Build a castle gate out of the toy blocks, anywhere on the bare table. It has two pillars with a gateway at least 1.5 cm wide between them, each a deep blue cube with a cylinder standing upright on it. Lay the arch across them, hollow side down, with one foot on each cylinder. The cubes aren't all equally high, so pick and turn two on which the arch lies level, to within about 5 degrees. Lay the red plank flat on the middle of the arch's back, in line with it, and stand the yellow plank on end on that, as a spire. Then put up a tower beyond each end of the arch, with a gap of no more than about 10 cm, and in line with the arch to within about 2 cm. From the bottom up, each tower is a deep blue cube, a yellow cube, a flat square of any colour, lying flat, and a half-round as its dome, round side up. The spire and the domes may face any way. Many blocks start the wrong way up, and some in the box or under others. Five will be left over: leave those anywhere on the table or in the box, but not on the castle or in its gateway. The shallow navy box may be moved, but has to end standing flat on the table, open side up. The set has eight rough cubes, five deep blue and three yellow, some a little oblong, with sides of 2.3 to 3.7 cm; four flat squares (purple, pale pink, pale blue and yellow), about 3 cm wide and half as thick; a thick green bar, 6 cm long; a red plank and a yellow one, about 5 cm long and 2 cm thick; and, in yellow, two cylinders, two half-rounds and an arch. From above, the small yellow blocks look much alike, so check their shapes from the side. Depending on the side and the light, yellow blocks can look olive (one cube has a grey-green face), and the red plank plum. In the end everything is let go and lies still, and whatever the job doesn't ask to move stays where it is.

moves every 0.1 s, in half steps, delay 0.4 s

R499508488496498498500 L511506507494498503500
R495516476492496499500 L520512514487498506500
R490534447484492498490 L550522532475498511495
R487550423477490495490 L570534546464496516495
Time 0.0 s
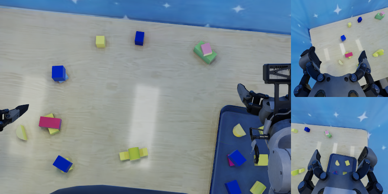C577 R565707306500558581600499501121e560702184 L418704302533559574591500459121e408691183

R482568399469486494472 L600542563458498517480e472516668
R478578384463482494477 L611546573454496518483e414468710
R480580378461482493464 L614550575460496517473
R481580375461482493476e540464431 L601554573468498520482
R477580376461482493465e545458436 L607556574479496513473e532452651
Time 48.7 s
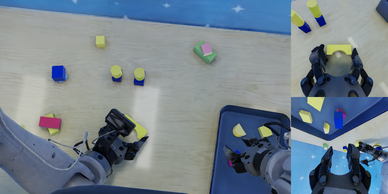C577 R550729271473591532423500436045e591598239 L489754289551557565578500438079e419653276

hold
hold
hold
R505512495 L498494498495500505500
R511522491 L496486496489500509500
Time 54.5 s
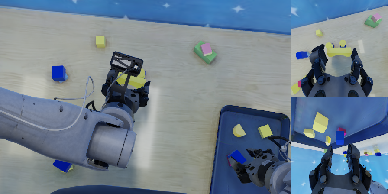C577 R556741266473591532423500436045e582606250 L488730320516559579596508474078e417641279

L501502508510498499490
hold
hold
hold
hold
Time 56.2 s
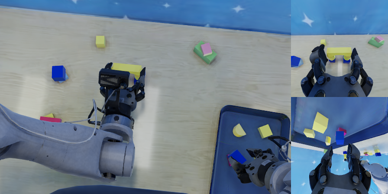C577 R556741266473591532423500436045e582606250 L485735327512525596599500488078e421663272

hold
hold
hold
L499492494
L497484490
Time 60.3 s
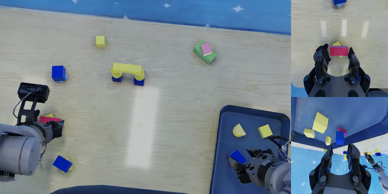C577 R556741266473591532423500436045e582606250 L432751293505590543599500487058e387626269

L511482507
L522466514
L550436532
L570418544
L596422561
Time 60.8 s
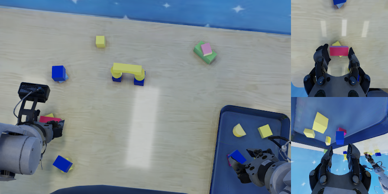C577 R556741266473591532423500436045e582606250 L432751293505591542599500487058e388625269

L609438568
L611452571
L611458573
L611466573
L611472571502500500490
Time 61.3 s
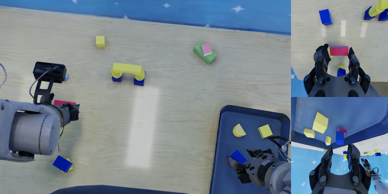C577 R556741266473591532423500436045e582606250 L447736302505591541599501488058e394617272

L596484561
L583494553
L555502536e571498508
L537502524e557490503
L510502513
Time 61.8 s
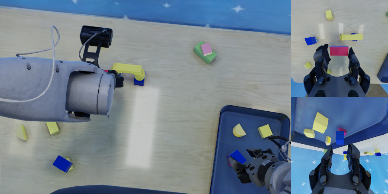C577 R556741266473591532423500436045e582606250 L474728320505591542599500487058e413616279

L501500506
hold
hold
hold
L498510502
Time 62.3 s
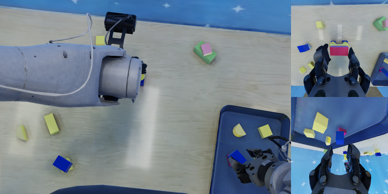C577 R556741266473591532423500436045e582606250 L485728326505590542599500487058e427616281

L500520500502498502490
L500524498
L500522496
L500516500e518496500
L500512500e522492499
L498504502
L498502504
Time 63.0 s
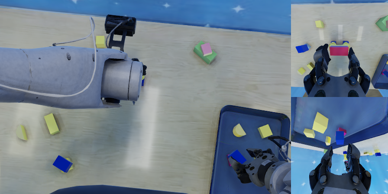C577 R556741266473591532423500436045e582606250 L485731326504590543599501488058e428618281

L498502502500500500518
L500502500500500500518
L500502498500500500514e510492499
L500500498e510492499
hold
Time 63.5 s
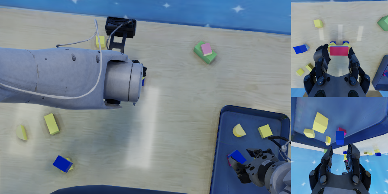C577 R556741266473591532423500436045e582606250 L485733326504590543599501488059e431618281

hold
hold
hold
hold
hold
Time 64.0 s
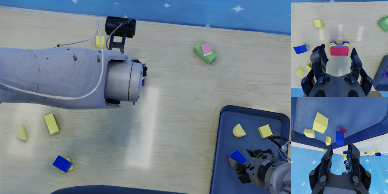C577 R556741266473591532423500436045e582606250 L485733326504590543599501488075e432617281

hold
L500486498
L498470496
L482450488504494500500
L471438477506490501500
L449458460510486501494
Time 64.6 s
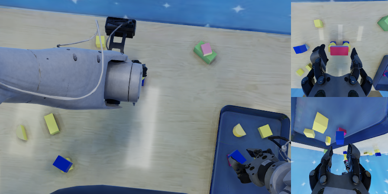C577 R556741266473591532423500436045e582606250 L485733326504590543599501488075e431616281

L432480450514482500494e455478491
L409516432512476503487e459502497
L401528433517474504491
L396544424514472502486
L398548421512474503490
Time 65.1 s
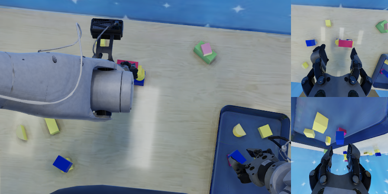C577 R556741266473591532423500436045e582606250 L477723321499587550600502497071e423610279

L396560424513474505486
L396572424513472505490
L407582426510476503494
L420582435508480503500
L443560458506486503500e514562498
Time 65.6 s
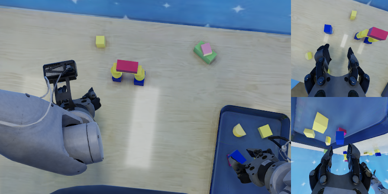C577 R556741266473591532423500436045e582606250 L452729305485577562598502521051e414618279

L462542472504492504500e522536499
L487518491
L494508497
hold
hold
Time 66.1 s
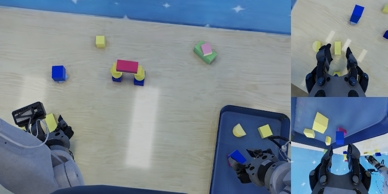C577 R556741266473591532423500436045e582606250 L433746291472571565592500539044e413637279

L499512506
L497522512
L497528510
L497526510e525508503
L497522506e529502505
L497516506
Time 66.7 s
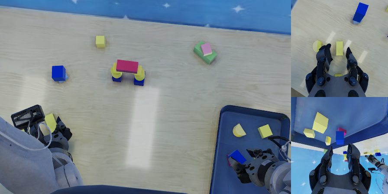C577 R556741266473591532423500436045e582606250 L432748291471570566592501539044e415639279

L498510504500500500488
L500508500498500500488
L500504500498500500469e521494504
L500502500500500500475e525492505
L500500504502502500484
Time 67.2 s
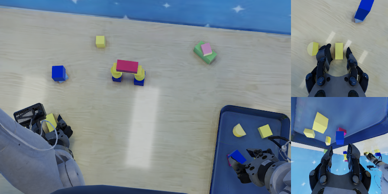C577 R556741266473591532423500436045e582606250 L431753293471570566592501539042e419641280

L500500502500502500484
L504486504497496494484
L511470507497490490490e505456507
L526438517495480476490e483422506
L541416523494474466490
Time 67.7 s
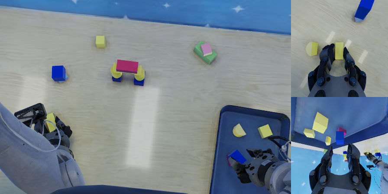C577 R556741266473591532423500436045e582606250 L431754293472570566592501539026e421639280

L550412534493464455490
L559422537490458447490
L561430541490456447490
L563438539490456447490
L561450539490456447490
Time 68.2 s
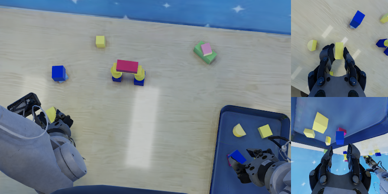C577 R556741266473591532423500436045e582606250 L436742296475579557583487554026e414626280

L559458541492456447490e436510469
L559464541492456447490e444522472
L559470535487456445490
L559472537488456447490
L559472537488456447490
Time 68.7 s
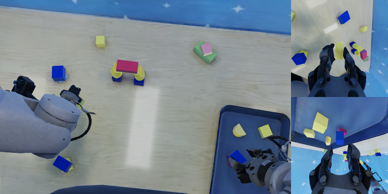C577 R556741266473591532423500436045e582606250 L451728304497591541544464583026e396615273

L561482535488456447490
L559490537488456447490
L556500534488458449490e489564491
L556504534486456449490e491576491
L551510526486460453490
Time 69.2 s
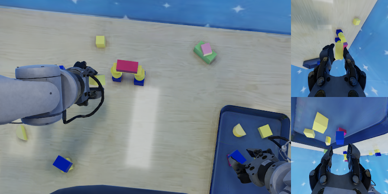C577 R556741266473591532423500436045e582606250 L467720313526590535490466594026e386622268

L545512525489466461490
L532512514493478475490
L523508507496488484490e501554488
L514504502497494492490e497542488
L506506499498496496490
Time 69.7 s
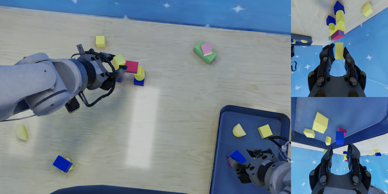C577 R556741266473591532423500436045e582606250 L480719322550577541446490584025e384636266

L504502500
L504500500
L504500500
L504502500
L504502498
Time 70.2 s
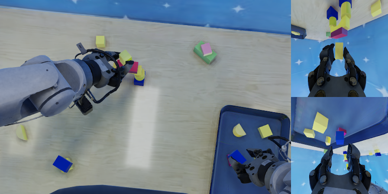C577 R556741266473591532423500436045e582606250 L484720324554572543439499579025e384643264

hold
hold
hold
hold
hold
L502508500
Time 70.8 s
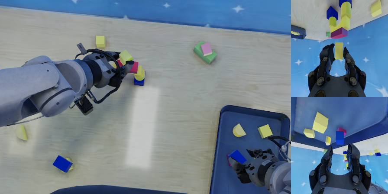C577 R556741266473591532423500436045e582606250 L484721324554572543438499579025e384644264

L502518500
L500522500498500498490
L498522500e498536486
L498516500e498538484
L498514498
L498508500
L500504502
L500502502500500500515e499518490
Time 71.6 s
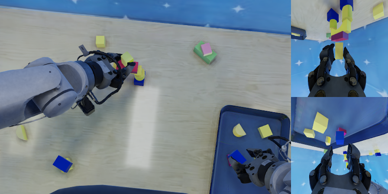C577 R556741266473591532423500436045e582606250 L485724324555572543439500579025e385647263

L500500502500500500515e497520488
L498502500500498500513
hold
hold
hold
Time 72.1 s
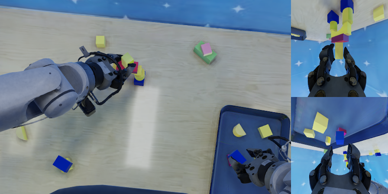C577 R556741266473591532423500436045e582606250 L485725324555572543439500579032e384651262

hold
hold
hold
hold
hold
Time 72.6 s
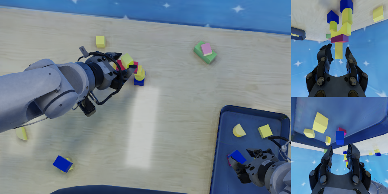C577 R556741266473591532423500436045e582606250 L485725324554572543438500578040e384652261

L498492496
L493482495
L482466488501508506500
L474452483499514512500
L467462478500524520500e477478489
L464478472499532528500e485484490
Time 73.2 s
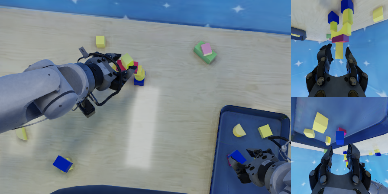C577 R556741266473591532423500436045e582606250 L484725323554572543438500579040e383651261

L462506466500534532500
L464522464500540536500
L458536453498542538500
L458534449498540538500
L454536433498542538505
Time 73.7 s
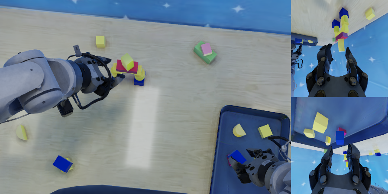C577 R556741266473591532423500436045e582606250 L477719317548582531457492590040e379646259

L453536423498542536505
L445538410496542537505
L440538402497542539500e493512489
L437538391497542539500e490518485
L438538380496542537500
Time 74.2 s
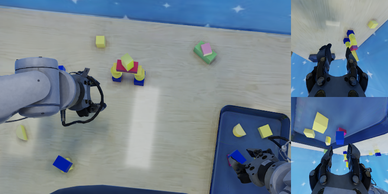C577 R556741266473591532423500436045e582606250 L465727302526595516498485599043e379643260

L440534388496538533500
L448530397495534529500
L463522428496522521500
L478514450497514512500
L491506479498506504500
